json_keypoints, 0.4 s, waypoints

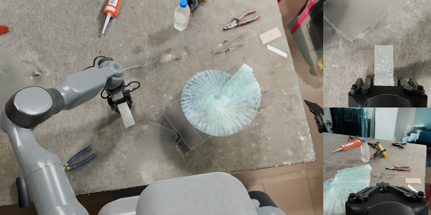R 302 -506 319, 81 34 -48, 38 -92 0, 0. L 436 113 12, -24 -6 -97, -22 98 -1, 45. Camera 114 -1 1313, 23 -3 -97, -14 -99 0
{"right": {"points": [204.7, -546.6, 377.4, 297.9, -497.1, 319.4, 305.6, -515.5, 319.4]}, "left": {"points": [465.7, 120.0, 128.1, 429.4, 144.3, 11.8, 443.4, 80.8, 12.3]}}

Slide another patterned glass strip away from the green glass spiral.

{"right": {"points": [204.7, -546.7, 377.3, 297.9, -497.1, 319.3, 305.6, -515.6, 319.3]}, "left": {"points": [454.4, 182.7, 126.5, 422.3, 212.9, 10.3, 425.5, 148.2, 10.6]}}
